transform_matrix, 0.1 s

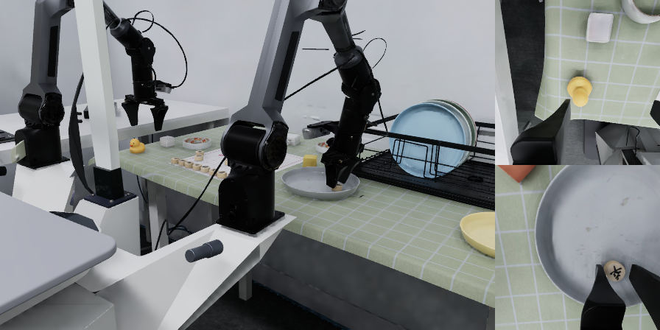R 342 -303 30, 3 21 -98, 98 -17 0, 38. L 324 301 91, 0 0 -100, -4 -100 0, 99. Camera -567 -676 372, 79 54 -30, 57 -82 0
right matrix: 0.172 0.985 0.033 0.342 0.962 -0.175 0.208 -0.303 0.210 -0.004 -0.978 0.030; gripper: 0.038
left matrix: 0.999 -0.035 0.000 0.324 -0.035 -0.999 0.003 0.301 -0.001 -0.003 -1.000 0.091; gripper: 0.099

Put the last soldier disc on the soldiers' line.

right matrix: 0.169 0.985 0.044 0.344 0.964 -0.174 0.203 -0.301 0.208 0.008 -0.978 0.021
left matrix: 0.999 -0.035 0.000 0.324 -0.035 -0.999 0.004 0.301 -0.001 -0.004 -1.000 0.091
